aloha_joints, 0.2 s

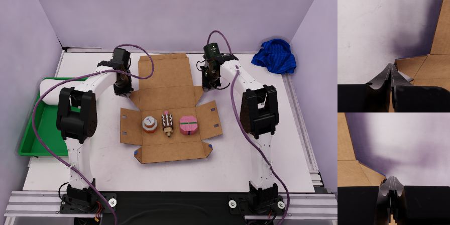R joints 18 130 111 -47 0 14, 488 -148 57, 40 13 -91, 8 -99 -11, 0. L joints -14 121 96 -41 -4 -20, 458 203 50, 41 -2 -91, 11 -99 7, 0. Camera -178 9 943, 52 1 -85, 1 -100 0
[-0.240, 2.110, 1.667, -0.716, -0.068, -0.342, 0.00, 0.306, 2.268, 1.946, -0.816, 0.001, 0.239, 0.00]

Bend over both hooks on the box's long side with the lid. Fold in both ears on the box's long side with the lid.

[-0.210, 2.092, 1.636, -0.682, 0.005, -0.332, 0.00, 0.271, 2.262, 1.913, -0.786, -0.063, 0.224, 0.00]
